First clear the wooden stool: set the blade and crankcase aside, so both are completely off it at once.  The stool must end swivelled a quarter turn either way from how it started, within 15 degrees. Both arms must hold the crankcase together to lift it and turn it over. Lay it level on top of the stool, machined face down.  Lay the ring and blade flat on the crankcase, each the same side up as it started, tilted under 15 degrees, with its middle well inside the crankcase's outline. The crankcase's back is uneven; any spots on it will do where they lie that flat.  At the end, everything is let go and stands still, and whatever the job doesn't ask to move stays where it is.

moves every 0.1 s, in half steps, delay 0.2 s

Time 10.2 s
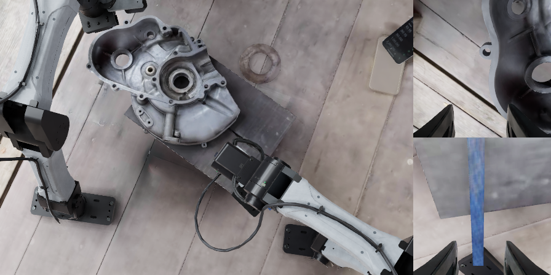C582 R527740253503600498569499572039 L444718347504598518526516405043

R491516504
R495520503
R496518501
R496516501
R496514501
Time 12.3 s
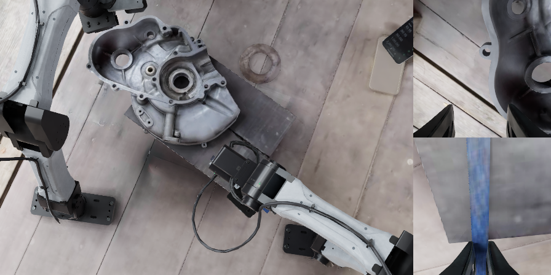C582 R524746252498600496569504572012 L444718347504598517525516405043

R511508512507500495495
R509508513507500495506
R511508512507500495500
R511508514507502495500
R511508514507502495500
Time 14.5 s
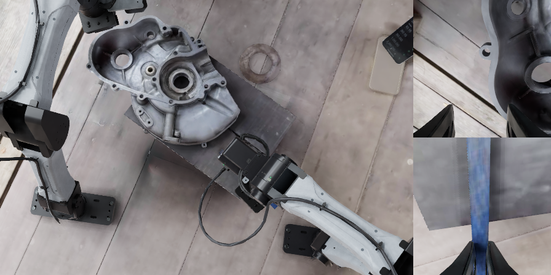C582 R530742255499600498572503570012 L444718347504598517525516405043

R575498509501488494500
R578498515501486496500
R592498520502490498500
R567496511502488498500
R565498509502484498500
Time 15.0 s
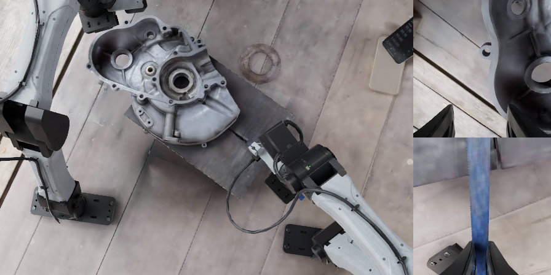C582 R545741260499600499573501568012 L444718347504598517525516405043

R571498510500484498500
R589498515500488498500
R565498509500486498500
R562498506500482498500
R569498509500482498500
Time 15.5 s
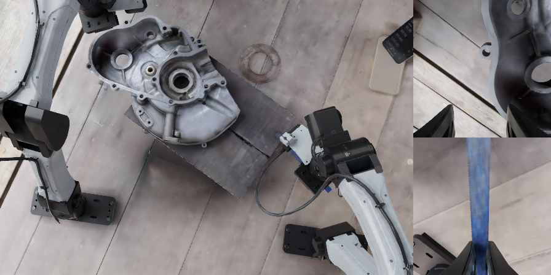C582 R561741264499600500574501567012 L444718347504598517525516405043

R586500513500488498500
R563500510500486498500
R560500516502484498500
R565498522504482497500
R585498528504488497500
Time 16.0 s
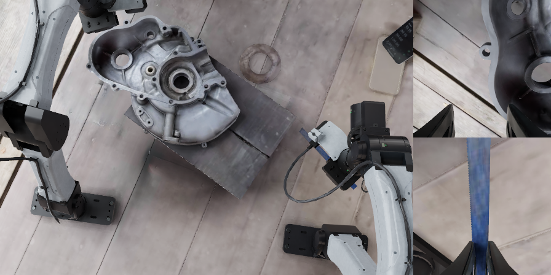C582 R574742266499600498573502568012 L444718347504598517525516405043

R564494526504488497500
R554516524505486497500
R547538521505486497500
R553556518504488497500
R539572513502490498500
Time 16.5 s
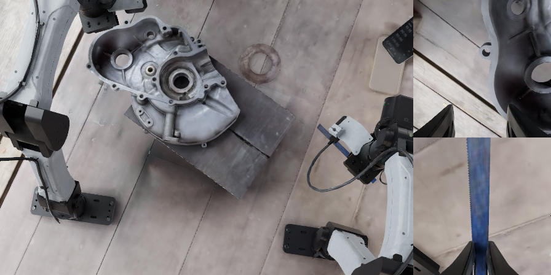C582 R586745269499600498571502570012 L444718347504598517525516405043

R523572512504490497500
R513564512505492497500
R511552512507494496500
R511540514507496496500
R509532513505496497500
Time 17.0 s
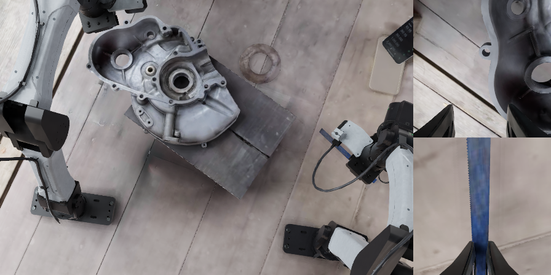C582 R591758269498600497570503572012 L444718347504598517525516405043

R508528511
R507524507
R504520501
R504518501
R504516499
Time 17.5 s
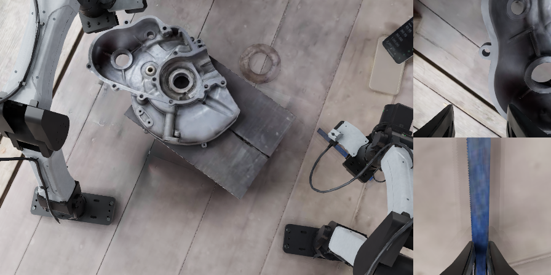C582 R591765271499600499569501572012 L444718347504598517525516405043

R504516499
R504514497
R504510497500498498519
R504506497500498498519
R502504498498498498512
